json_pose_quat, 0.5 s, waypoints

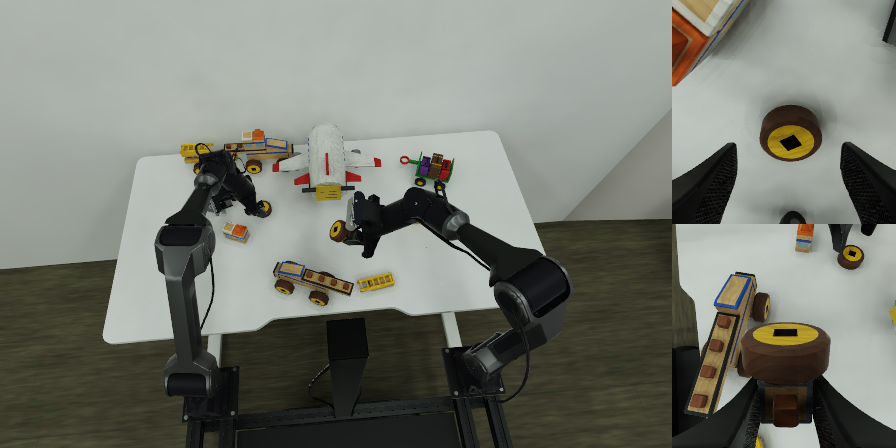R 292 -39 189, 16 61 -78, 97 -22 3, 31. L 486 211 53, 9 -24 -97, 92 40 -1, 69. Camera -145 19 1007, 50 -3 -87, -7 -100 -1
{"right": {"position": [0.292, -0.039, 0.189], "rotation": [0.198, -0.733, -0.591, -0.270], "gripper": 0.031}, "left": {"position": [0.486, 0.211, 0.053], "rotation": [0.104, 0.542, 0.830, -0.077], "gripper": 0.069}}

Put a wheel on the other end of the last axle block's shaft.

{"right": {"rotation": [0.198, -0.733, -0.592, -0.271], "gripper": 0.000}, "left": {"position": [0.492, 0.201, 0.019], "rotation": [0.110, 0.539, 0.832, -0.069], "gripper": 0.070}}
